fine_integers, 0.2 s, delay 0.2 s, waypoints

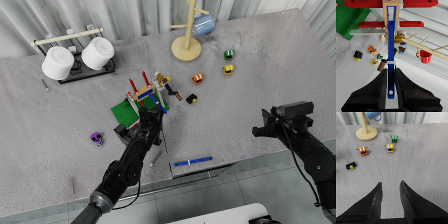R 327 -338 178, 82 1 -57, 1 -100 -1, 27. L 413 -23 151, 81 -53 -24, 38 17 91, 9. Camera 141 -2 759, 39 -7 -92, -20 -98 -1
32733,-33815,17753,-27807,-34,-14472,2706,41300,-2343,15101,14375,11499,4466,945

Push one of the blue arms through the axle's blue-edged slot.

32853,-33838,17683,-27864,30,-14549,2720,41422,-2487,15051,14448,11415,4444,0
